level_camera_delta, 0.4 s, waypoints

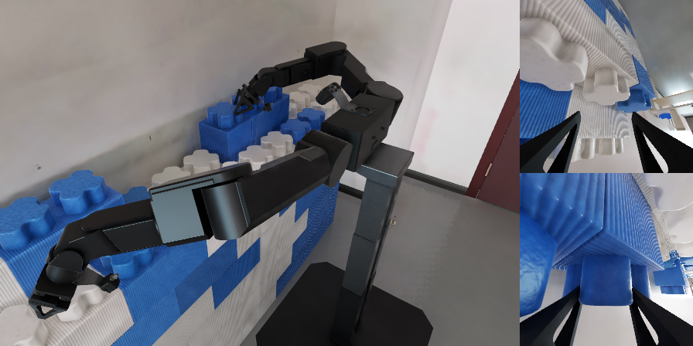R -94 546 1239, -69 72 -11, 15 0 -99, 55. L -427 602 423, -53 84 -10, 16 -1 -99, 66. Camera 1640, 0 56 83, 100 0 0

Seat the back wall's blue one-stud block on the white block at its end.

R501449500500500499484 L500502501501500500501
